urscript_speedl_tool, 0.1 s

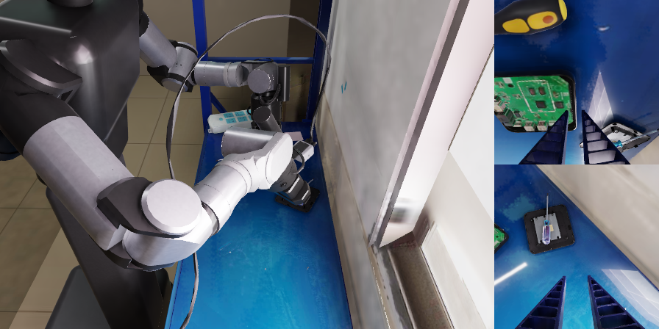R 121 668 656, 38 82 42, 75 0 -67, 29. L 62 758 885, 3 98 -21, 99 -1 12, 19. Camera 786, 0 65 76, 100 0 0

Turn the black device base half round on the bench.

speedl(in_tool([0.000, 0.000, 0.000, 0.00, 0.00, 0.00]), a=5) # right
rq_move(181) # right
speedl(in_tool([0.002, -0.001, 0.014, 0.00, 0.00, 0.00]), a=5) # left
rq_move(210) # left
